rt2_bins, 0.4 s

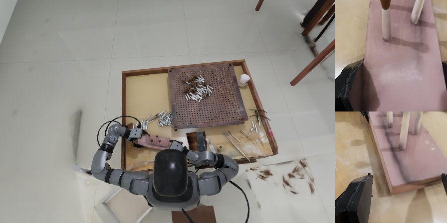R 185 26 30, 41 77 -49, 89 -45 3, 65. L 227 149 19, -13 -78 -61, -99 16 1, 66. Camera -31 12 951, 42 2 -91, 1 -100 -1

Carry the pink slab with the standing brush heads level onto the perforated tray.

0 127 128 128 128 128 128 50 128 128 128 128 128 128 73
